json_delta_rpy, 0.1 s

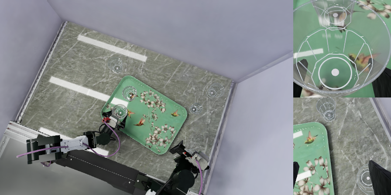R 269 -369 286, 86 -26 -44, -31 -95 -6, 86. L 314 6 63, 97 -15 -19, -15 -99 0, 74. Camera 281 -163 1121, 16 6 -99, 35 -94 0

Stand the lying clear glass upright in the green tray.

{"left": {"position": {"x": 0.5, "y": 0.5, "z": -1.9}, "rotation": {"roll": 0.1, "pitch": -0.1, "yaw": 0.1}, "grip": 0.38}}
